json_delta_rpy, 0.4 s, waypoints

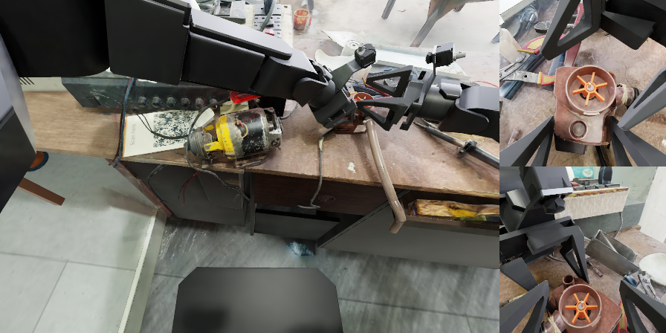R 574 -212 89, 47 86 -20, 88 -48 1, 75. L 569 -175 49, 19 -73 -65, -97 -26 0, 58. Base. Camera 217 26 410, 49 1 -87, 1 -100 0

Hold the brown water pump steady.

{"right": {"position": {"x": -25.3, "y": -30.4, "z": 17.2}, "rotation": {"roll": -3.5, "pitch": 3.1, "yaw": 3.7}, "grip": 0.76}, "left": {"position": {"x": -0.9, "y": -0.2, "z": 0.0}, "grip": 0.54}, "base": {"forward": 0.0, "left": 0.0, "turn_left": 0.1}}
